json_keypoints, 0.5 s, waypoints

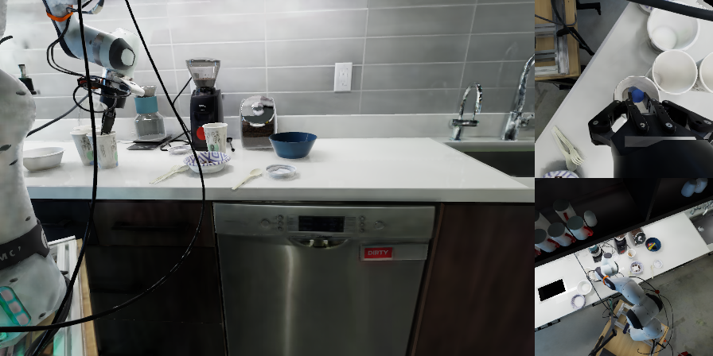R 208 541 96, -38 4 -93, 9 100 0, 29. Camera 141 -564 297, 51 79 -34, 84 -55 -3
{"arm": {"points": [253.8, 537.0, 206.8, 206.2, 516.7, 95.8, 210.7, 565.8, 95.8]}}

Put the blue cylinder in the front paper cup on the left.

{"arm": {"points": [252.2, 532.6, 205.5, 209.0, 526.1, 93.3, 210.7, 546.0, 93.3]}}
